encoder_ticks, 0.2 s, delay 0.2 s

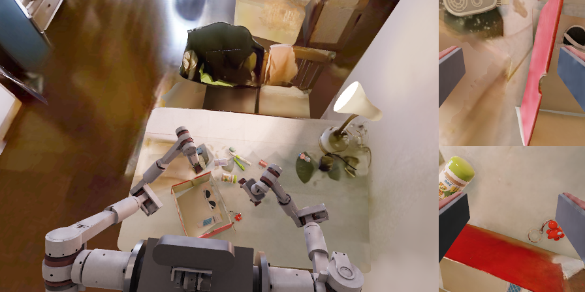R joints 142 -85 -121 -115 42 139 106, 353 -153 154, 22 6 -97, -73 -65 -21, 64. L joints -125 -104 134 -103 -23 131 -6, 463 99 153, 1 -7 -100, -82 -57 3, 68. Camera 13 -46 1262, 45 3 -89, 9 -100 1
3666,1086,672,741,2523,3624,3250,64,631,868,3575,882,1785,3536,1984,68

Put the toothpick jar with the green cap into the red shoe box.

3652,1242,728,713,2574,3622,3097,78,575,810,3682,1037,1734,3403,2116,63
